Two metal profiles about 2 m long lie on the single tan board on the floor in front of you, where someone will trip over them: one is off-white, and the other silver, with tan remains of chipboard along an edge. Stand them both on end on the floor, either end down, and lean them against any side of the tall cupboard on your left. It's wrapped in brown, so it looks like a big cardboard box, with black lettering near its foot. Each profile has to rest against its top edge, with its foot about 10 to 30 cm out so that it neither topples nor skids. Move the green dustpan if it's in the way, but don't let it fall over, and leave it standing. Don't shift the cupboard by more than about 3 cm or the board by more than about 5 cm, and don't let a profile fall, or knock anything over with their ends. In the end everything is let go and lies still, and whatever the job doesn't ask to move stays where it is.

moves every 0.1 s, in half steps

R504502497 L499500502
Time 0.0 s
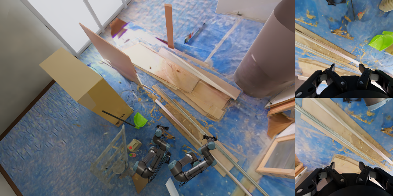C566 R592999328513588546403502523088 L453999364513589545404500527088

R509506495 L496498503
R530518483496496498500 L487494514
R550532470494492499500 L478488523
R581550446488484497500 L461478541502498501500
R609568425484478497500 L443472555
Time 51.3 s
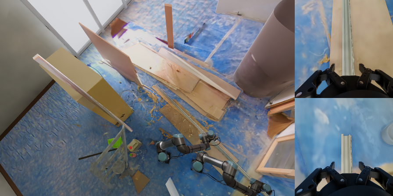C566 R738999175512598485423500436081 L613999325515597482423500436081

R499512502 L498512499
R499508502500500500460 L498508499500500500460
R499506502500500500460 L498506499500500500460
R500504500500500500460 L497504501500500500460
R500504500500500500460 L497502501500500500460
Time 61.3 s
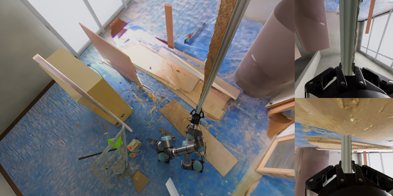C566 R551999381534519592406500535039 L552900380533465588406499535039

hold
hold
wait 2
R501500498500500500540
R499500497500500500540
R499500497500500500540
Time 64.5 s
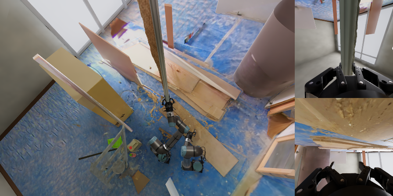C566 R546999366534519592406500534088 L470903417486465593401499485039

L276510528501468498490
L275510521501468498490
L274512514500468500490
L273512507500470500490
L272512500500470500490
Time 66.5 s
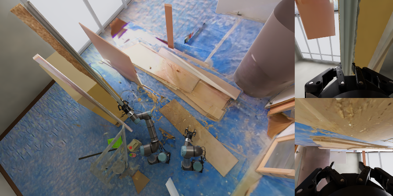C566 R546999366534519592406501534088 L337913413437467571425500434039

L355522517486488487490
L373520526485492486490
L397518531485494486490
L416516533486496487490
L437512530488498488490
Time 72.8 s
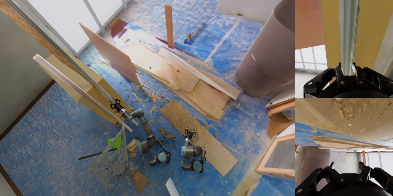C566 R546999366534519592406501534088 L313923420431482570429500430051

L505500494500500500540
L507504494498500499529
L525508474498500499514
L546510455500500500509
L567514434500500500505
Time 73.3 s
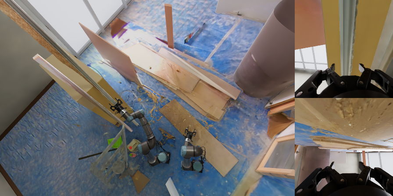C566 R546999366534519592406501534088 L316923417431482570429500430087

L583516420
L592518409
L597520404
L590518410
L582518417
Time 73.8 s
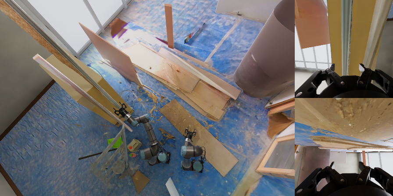C566 R546999366534519592406501534088 L329925404431482570429500430088

L562514439
L545512457
L528508474
L515506487
L509504495
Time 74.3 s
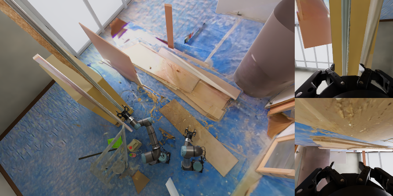C566 R546999366534519592406501534088 L335926397431482570429500430088

L505504498
L502504501
L502504501
hold
hold
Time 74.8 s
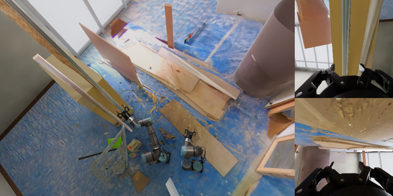C566 R546999366534519592406501534088 L336926397431482570429500430088

hold
hold
hold
hold
hold
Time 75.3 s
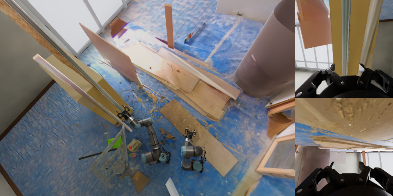C566 R546999366534519592406501534088 L336927397431482570429500430088

hold
hold
hold
hold
hold
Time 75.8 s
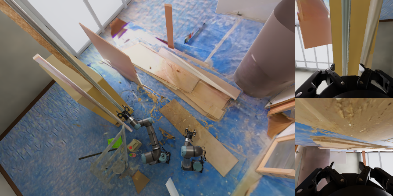C566 R546999366534519592406501534088 L336927397431482570429500430088

done
